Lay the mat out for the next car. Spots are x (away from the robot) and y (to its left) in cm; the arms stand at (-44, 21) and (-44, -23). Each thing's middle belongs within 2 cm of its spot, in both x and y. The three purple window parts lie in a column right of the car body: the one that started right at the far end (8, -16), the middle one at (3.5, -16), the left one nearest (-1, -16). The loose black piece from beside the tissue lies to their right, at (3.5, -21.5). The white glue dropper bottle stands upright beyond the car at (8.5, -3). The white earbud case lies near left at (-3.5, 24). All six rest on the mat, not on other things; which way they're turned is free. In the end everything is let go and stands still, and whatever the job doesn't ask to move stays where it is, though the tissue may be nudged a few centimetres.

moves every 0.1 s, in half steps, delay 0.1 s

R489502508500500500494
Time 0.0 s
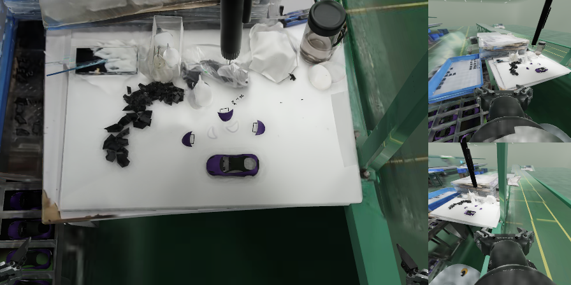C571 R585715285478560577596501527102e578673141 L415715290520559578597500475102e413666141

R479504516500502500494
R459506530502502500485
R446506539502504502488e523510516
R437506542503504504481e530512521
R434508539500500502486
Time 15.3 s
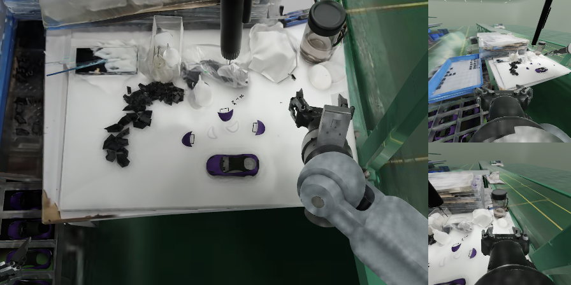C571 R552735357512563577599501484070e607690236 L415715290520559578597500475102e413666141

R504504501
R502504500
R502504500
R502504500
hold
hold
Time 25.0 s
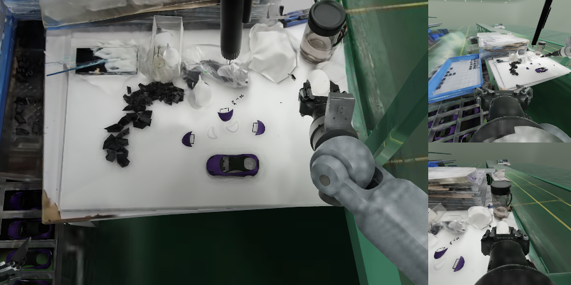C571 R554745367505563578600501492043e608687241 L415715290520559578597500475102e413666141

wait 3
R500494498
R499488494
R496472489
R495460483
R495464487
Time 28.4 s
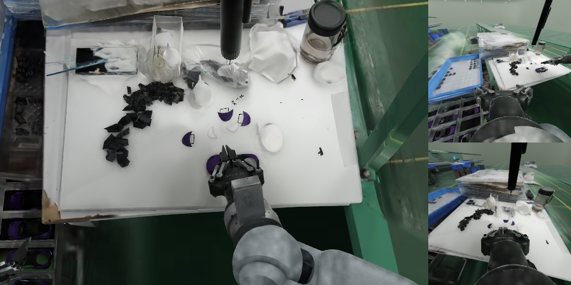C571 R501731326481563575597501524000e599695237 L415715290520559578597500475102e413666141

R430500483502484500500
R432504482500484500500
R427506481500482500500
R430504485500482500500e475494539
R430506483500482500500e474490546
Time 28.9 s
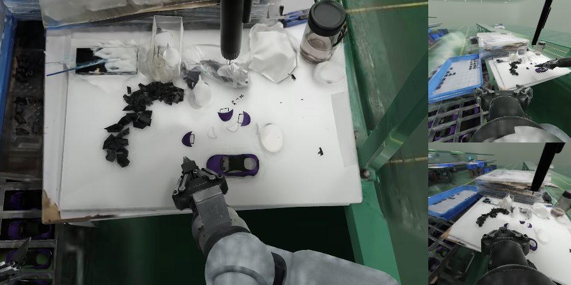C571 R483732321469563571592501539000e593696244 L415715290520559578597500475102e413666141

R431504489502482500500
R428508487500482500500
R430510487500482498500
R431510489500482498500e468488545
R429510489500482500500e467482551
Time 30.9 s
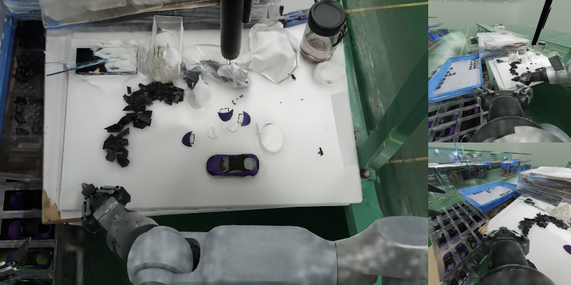C571 R438744314445562556572501570000e570689268 L415715290520559578597500475102e413666141

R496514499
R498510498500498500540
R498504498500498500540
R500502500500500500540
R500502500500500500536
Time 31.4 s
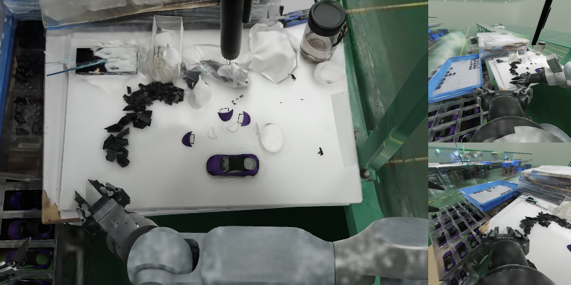C571 R438745313445563555571501570040e569689268 L415715290520559578597500475102e413666141

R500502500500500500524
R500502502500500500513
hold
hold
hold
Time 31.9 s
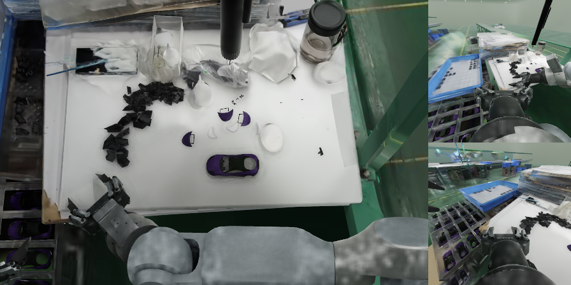C571 R438746313445563555571501570064e570689268 L415715290520559578597500475102e413666141

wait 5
R500486500
R500472500
R511448502502502500500
R523434504502504500500
R542450506500508502500
R559472511500512502500
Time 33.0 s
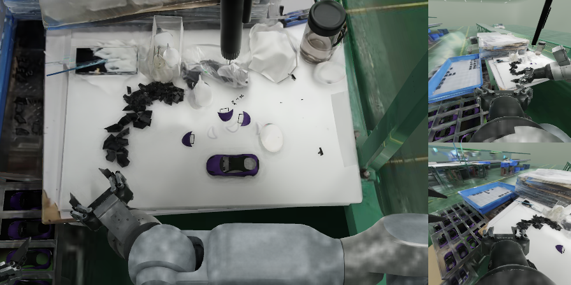C571 R443736314447562557573500568064e574687268 L415715290520559578597500475102e413666141

R569488511500514500500
R569492507498512500500e551490490
R569494507498512502500e551488490
R572492513500512502500
R569494509500512500500
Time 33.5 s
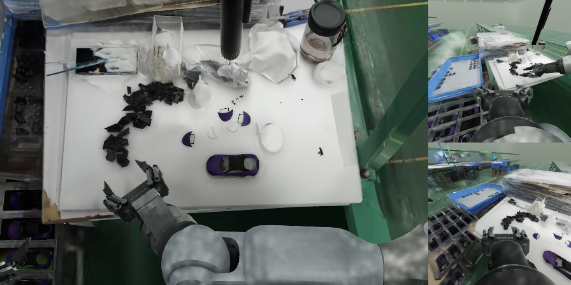C571 R459734317453563562580501560064e584685265 L415715290520559578597500475102e413666141

R569492507500514500500
R567494508500514500500
R569496507500512500500
R571496509500512502500
R571496509498512502500
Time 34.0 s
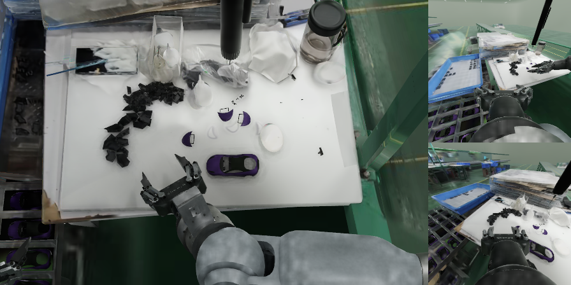C571 R479733321462562568587500549064e597683259 L415715290520559578597500475102e413666141

R571498507498512500500
R569496509500512500500e541500458
R569500507500512500500e538502454
R570502505498512500500
R571500507500512500500
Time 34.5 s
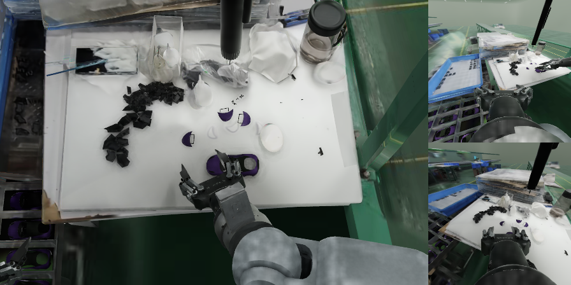C571 R497734324470563572592500539064e608681251 L415715290520559578597500475102e413666141

R569500509500512502500
R569504507500512500500
R571504507500512500500e535490459
R569504507500512500500e532490455
R566504506500510500500
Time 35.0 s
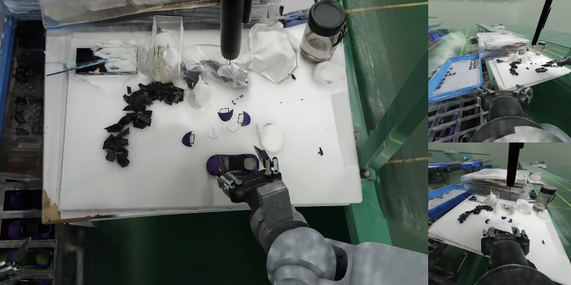C571 R515735326477563575596500529064e617677244 L415715290520559578597500475102e413666141

R541500502500506500500
R533500502500506500500
R531500502500506502500
R533502504
R527502501498504500500
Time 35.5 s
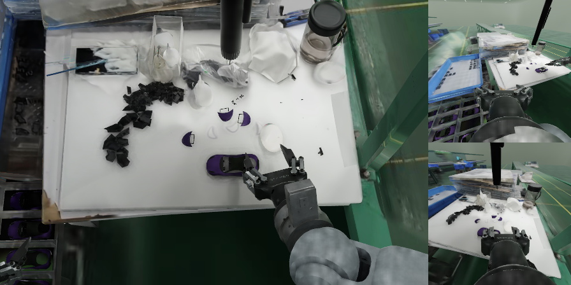C571 R525735327481562576597500524064e621674238 L415715290520559578597500475102e413666141

R520500500e507500484
R510498500e502504487
R508500499500502500500
R510500500
R512500500
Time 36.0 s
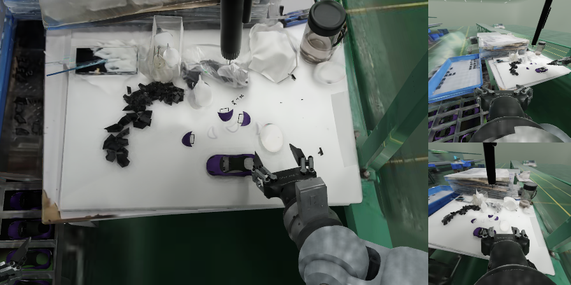C571 R528736328482563576598501522064e623673236 L415715290520559578597500475102e413666141

R514500501500504500500
R514500501
R508500499
R504500499
hold
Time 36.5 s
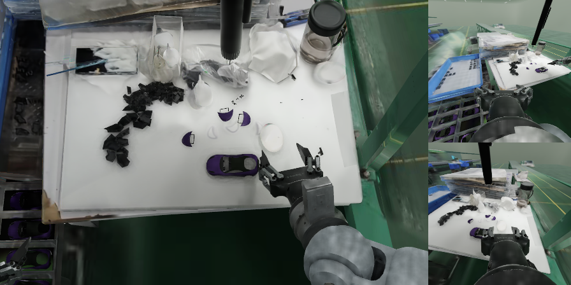C571 R531736328484563576598500520064e624672236 L415715290520559578597500475102e413666141

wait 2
R497504505496500501500
R496510511494500499500
R491522528487500496500
R489530541483500495500
R494514536491502498500
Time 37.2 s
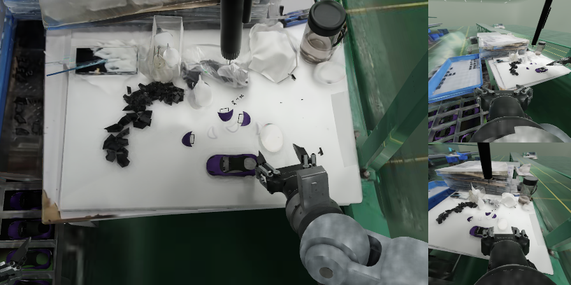C571 R529740330484569570598501521064e622673238 L415715290520559578597500475102e413666141

R497514529496502499495
R494524523494500499495
R498518521
R499514516
R498514513
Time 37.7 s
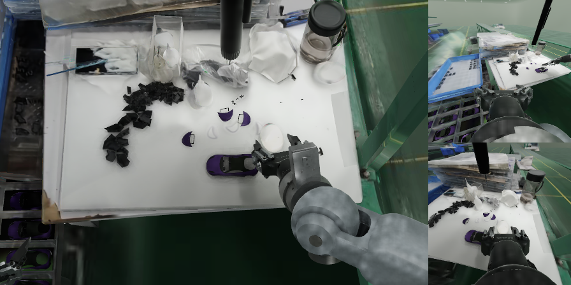C571 R529745337485573567598501520060e618676243 L415715290520559578597500475102e413666141

R498508509
R499504504500500498494
R498500502500500498494
R498500502500500500488
R500500500500500500488
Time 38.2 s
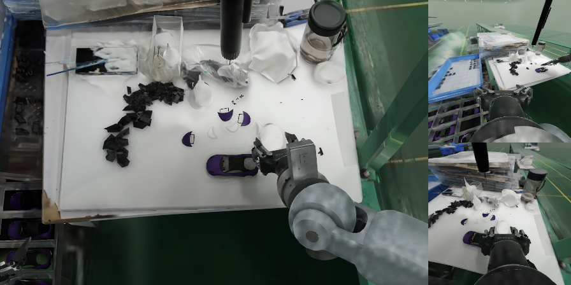C571 R528746338486573567598501520052e617676244 L415715290520559578597500475102e413666141

R500500500500500500488
R500500500500500500488
R500500500500500500488
R498500500500500500494
R498500500500500500494
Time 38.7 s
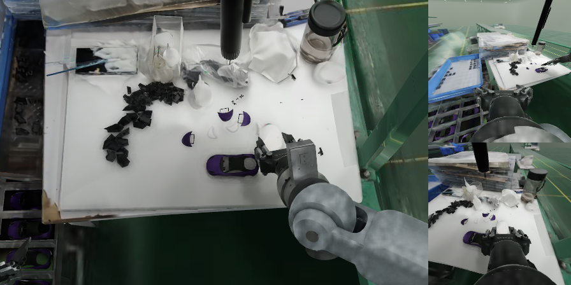C571 R528746338486573567598501520044e617676244 L415715290520559578597500475102e413666141

R500492500500500500494
R500482500500500500504
R498476500
R499472504
R501482504
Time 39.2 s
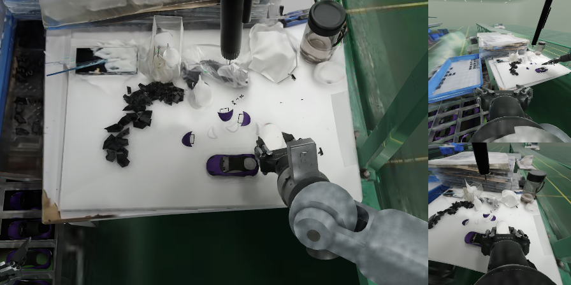C571 R528744337486573567598501520044e617676244 L415715290520559578597500475102e413666141

R500490502
hold
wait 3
R488498502
R474498505502498500500
R448498504500494500500
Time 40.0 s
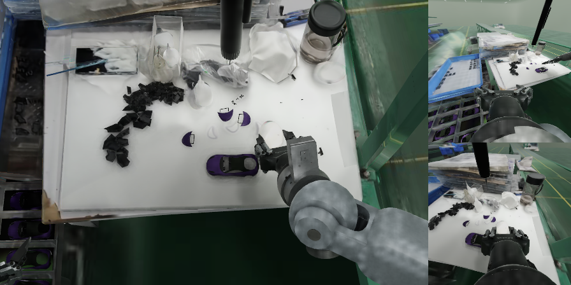C571 R526742338485573567598501520044e615677246 L415715290520559578597500475102e413666141

R436502504500494498500
R428502505500492500500
R427502503500492500500
R432502505500492500500
R429502501500490500500
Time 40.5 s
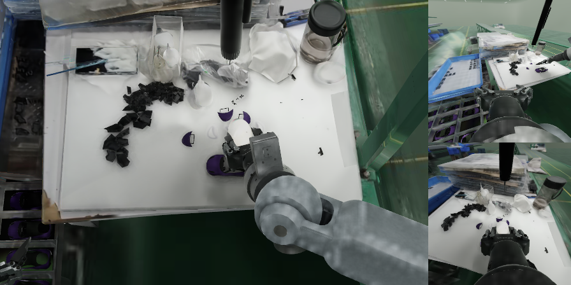C571 R509741339481573566596501526044e606681253 L415715290520559578597500475102e413666141

R431502499500488500500
R430502495500486500500e466498537
R431502491500484500500e471492538
R431500489500484500500
R435502478500484500500
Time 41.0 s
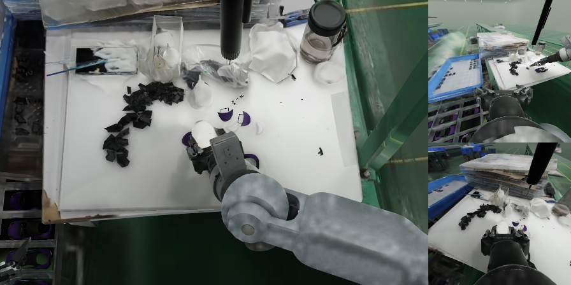C571 R494741338474573563593501537044e598682260 L415715290520559578597500475102e413666141

R437502467500482500500
R445504457500484500500
R448502453502484500500e484488523
R449500444500484500500e486486525
R451498444500484500500
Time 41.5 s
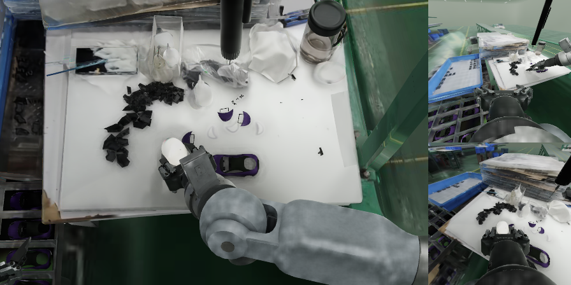C571 R479742327465573559586501551044e593682264 L415715290520559578597500475102e413666141

R449498446500486500500
R447500445500486500500
R440500452500486500500e468496522
R437504457500486500500e463492529
R432502474500486500500
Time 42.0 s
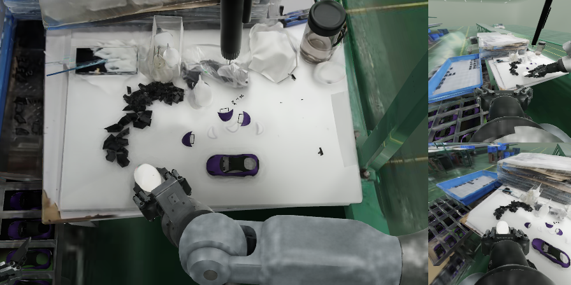C571 R465741315458573554579501561044e586682268 L415715290520559578597500475102e413666141

R434504484500488500500
R431504493500490500500
R432506496500490500500
R457504500e462486525
R466504502502496498500e466482525
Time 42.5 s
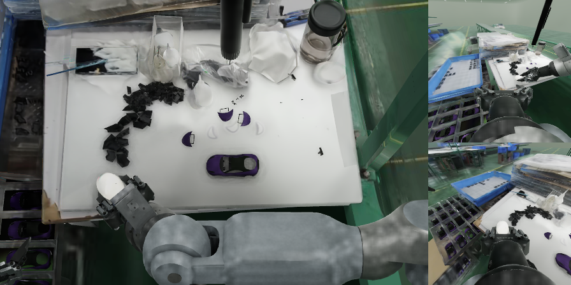C571 R449742312453573550574502567044e575682273 L415715290520559578597500475102e413666141

R462502503
R458502502500496500500
R473504499
R482508503502498500500
R480510502e481486516
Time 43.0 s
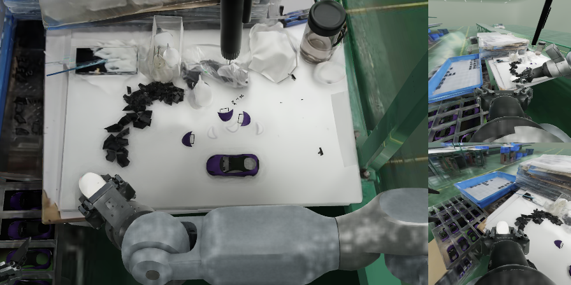C571 R442742313452573549572501569044e568680276 L415715290520559578597500475102e413666141

R482512501e481484518
R484508503500498498500
R486508503
R488508502
R490512502
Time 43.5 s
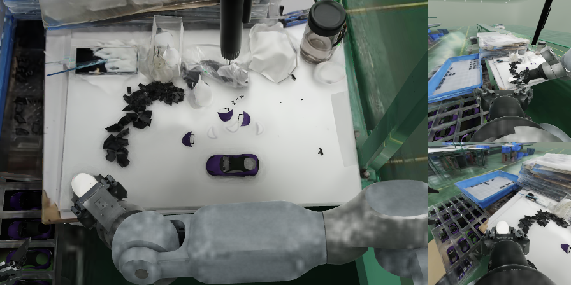C571 R438744313452573549572501570044e564678278 L415715290520559578597500475102e413666141

R492512500
R494508499500498500522
R497504496500498502522
R500504500500500500516
R500504500
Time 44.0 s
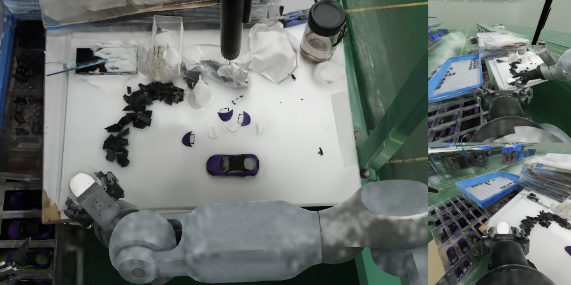C571 R437745314451573549571501570065e563678278 L415715290520559578597500475102e413666141

hold
hold
R500504498
R500504498
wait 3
R500488498
R500476500
R507450503500504500500
R516430509500508500500
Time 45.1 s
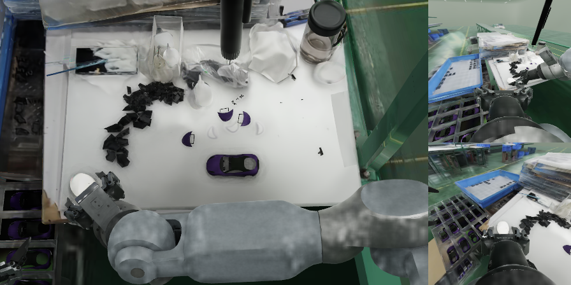C571 R439742313454574549573500569065e564678279 L415715290520559578597500475102e413666141

R534444516498514498494
R553470525495522497494
R562486527493526497488e521490504
R562490525491526498489e519490505
R562490529493526495488
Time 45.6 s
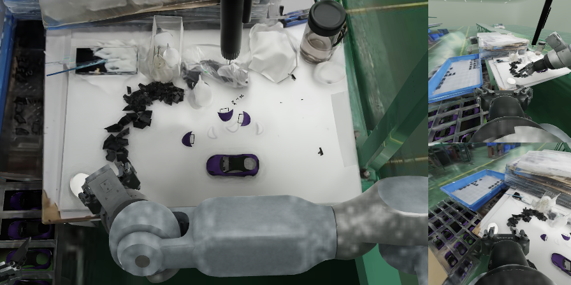C571 R452735318466578552584500554053e567677279 L415715290520559578597500475102e413666141

R562492529493528497492
R562496527493528497492
R562502525491526498495e519492503
R562504525492526500500e521490504
R565504533493528497500
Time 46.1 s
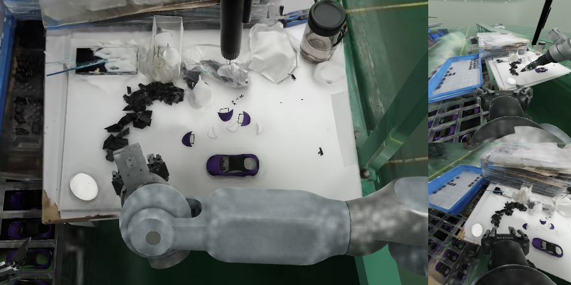C571 R468736324482583553595501532042e571676279 L415715290520559578597500475102e413666141

R563508531491528498500
R554508527494524499500
R542510519496516501500
R533508514496514501500e517476513
R531506514496514501500e514468518
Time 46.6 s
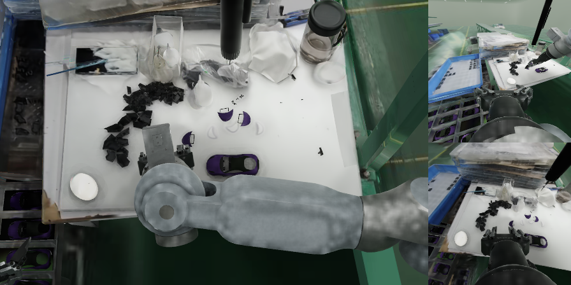C571 R479738328491586550599501515042e574676278 L415715290520559578597500475102e413666141

R530500519498510498500
R525504514498508498500
R521502512498508500500
R516500509498506500500e507470517
R514500510500506500500e506462521
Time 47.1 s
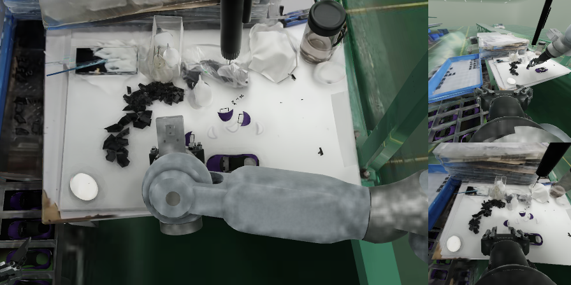C571 R484740330495588548600501508042e577672280 L415715290520559578597500475102e413666141

R515498515502506500500
R516502511
R516502509498506500500
R509498506e503476514
R503496506e501476514
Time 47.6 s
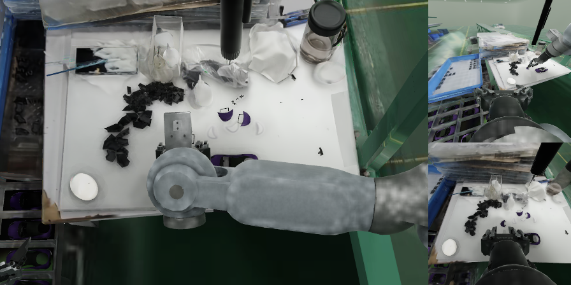C571 R487740331497589546600502502042e578667283 L415715290520559578597500475102e413666141

R503494507
R501498504
hold
R501498504
R501498504
R501498504
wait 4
R500508508500500500494
R499518516502502500494
R500532520502504498492
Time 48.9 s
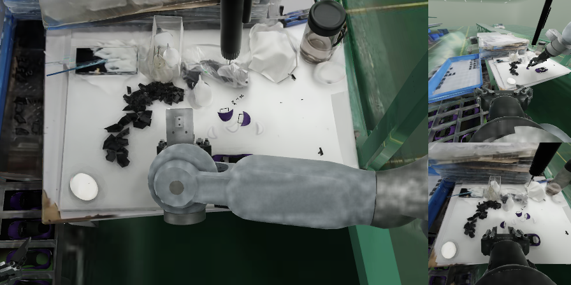C571 R488741335498588548600501502037e577665284 L415715290520559578597500475102e413666141

R497540517500504500495e481496508
R500528508e490488510
R503514506
R496512501
R498510498498498498494
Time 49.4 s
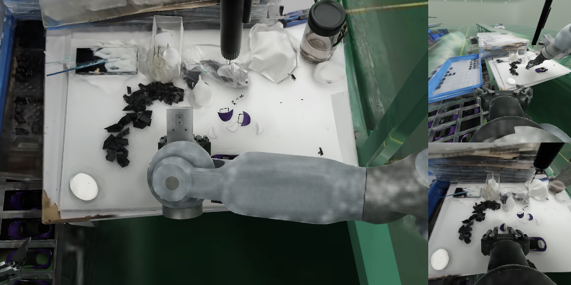C571 R487747337499588548600501500033e575664285 L415715290520559578597500475102e413666141

R499506496498500498494
R501506496498500500488
R501504496500500500488
R501504496500500500488
R501504496498500500489
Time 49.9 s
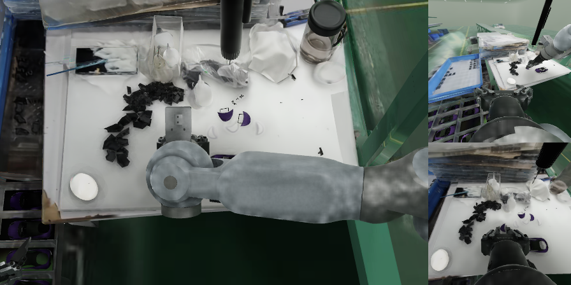C571 R487747337499588548600501500018e575664285 L415715290520559578597500475102e413666141

R501504496498500498491
R501504496498500498494
R501504496500500500494
R501498496500500500504
R501490494
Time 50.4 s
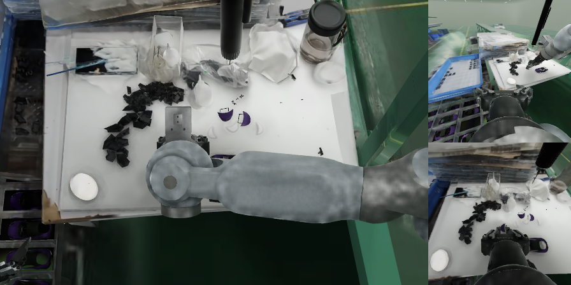C571 R487747337499588548600501500017e575664286 L415715290520559578597500475102e413666141

R501476496e502474512
R500462498e503466516
R498464502
R498476498
R500488498
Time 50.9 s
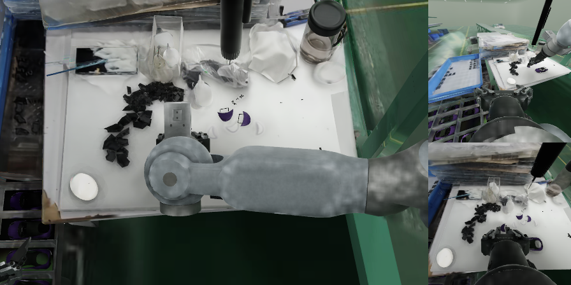C571 R487742337499588548600501500017e575660287 L415715290520559578597500475102e413666141

R500494498e501488504
Re499490504
hold
R497500496
R497500496
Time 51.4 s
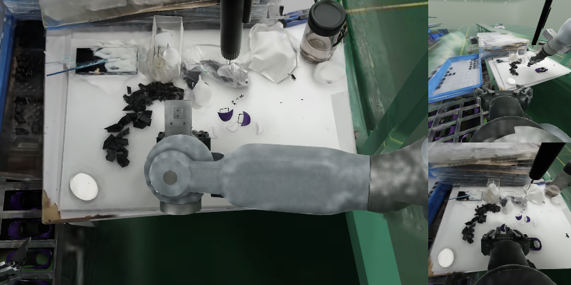C571 R487741337499588548600501500017e576658288 L415715290520559578597500475102e413666141

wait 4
R506496491
R513494481
R526488467
R537484456e536474499
R538480452e539466501
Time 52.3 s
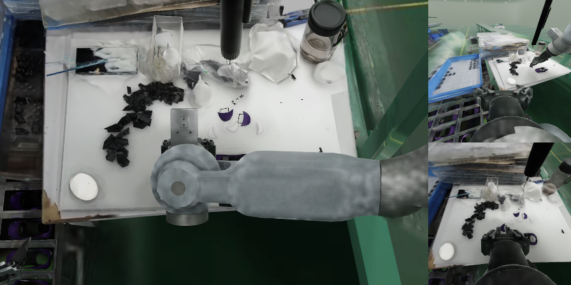C571 R492739330499588548600502500017e581657287 L415715290520559578597500475102e413666141

R540478452
R544484453
R549486456
R555490465e547460491
R558494473e549454491
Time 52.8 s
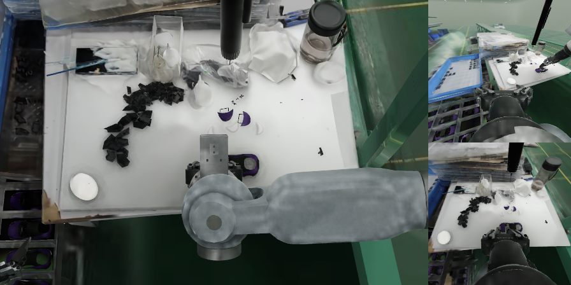C571 R502735320499588548600501500017e591652285 L415715290520559578597500475102e413666141

R564500486
R566506492
R567510500
R566512504
R569514507e551476468
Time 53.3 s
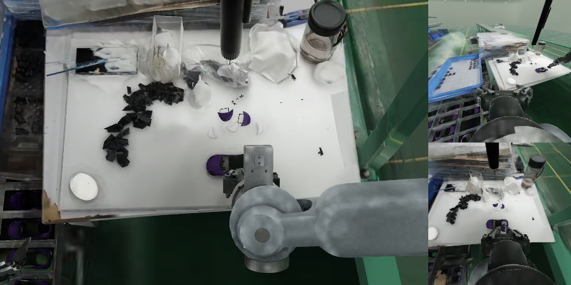C571 R519736318498588548600502500017e605644278 L415715290520559578597500475102e413666141

R567514508e549476466
R565516508
R556518504
R543516500
R530516496
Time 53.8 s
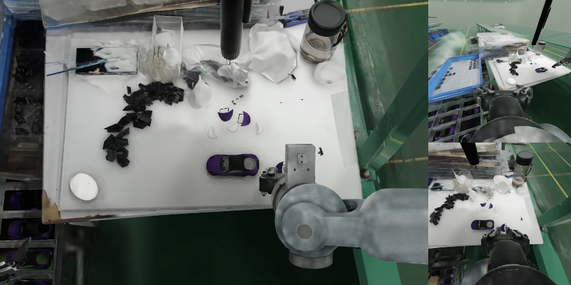C571 R532740319499588548600501500017e615641271 L415715290520559578597500475102e413666141

R521520494
R519520492
R517518495
R516514497
R516514497
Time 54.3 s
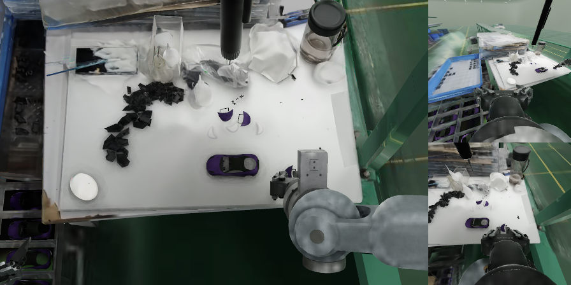C571 R536743318498588548600502501017e618641268 L415715290520559578597500475102e413666141

R512514498
R508516500
R508516500
R506512501500500498514e503514493
R504506499500500498513e503512493
